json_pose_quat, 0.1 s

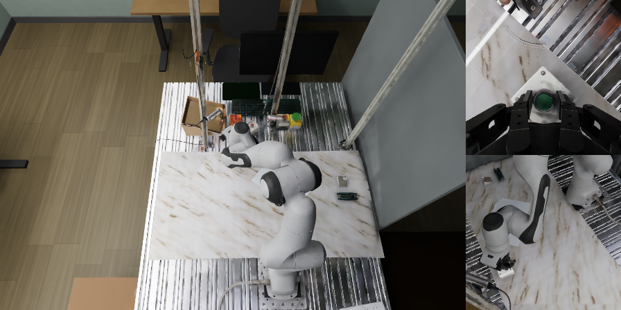R 574 232 116, 12 11 -99, 65 -76 -1, 30. Camera -189 232 1575, 46 0 -89, 0 -100 0
{"arm": {"position": [0.574, 0.232, 0.116], "rotation": [0.033, -0.934, -0.348, -0.076], "gripper": 0.030}}

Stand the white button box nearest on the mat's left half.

{"arm": {"position": [0.540, 0.236, 0.119], "rotation": [0.034, -0.934, -0.347, -0.079], "gripper": 0.000}}
